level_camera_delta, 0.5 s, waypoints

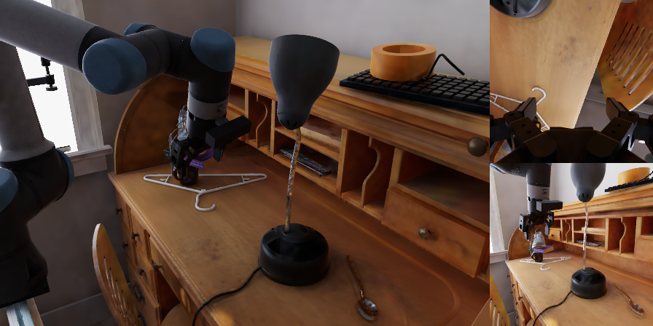R -95 364 801, -15 93 34, -72 13 -68, 85. Camera 622, 0 41 91, 100 0 0

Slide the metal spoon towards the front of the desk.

R563564440524547519500
